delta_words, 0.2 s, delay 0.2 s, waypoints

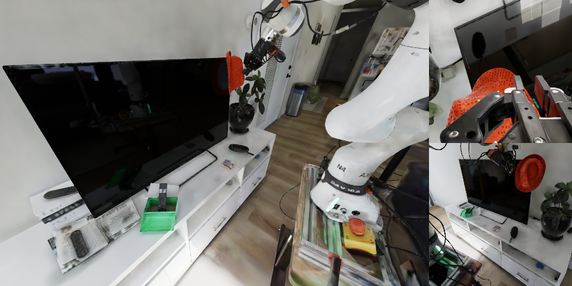R 176 127 945, -49 86 14, -78 -36 -52, 21. Camera 678, 2 53 85, 100 -3 0

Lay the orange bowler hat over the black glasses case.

R left 27 up 78 away 73 tipnear 5 cw 19 tipleft 12 close 1
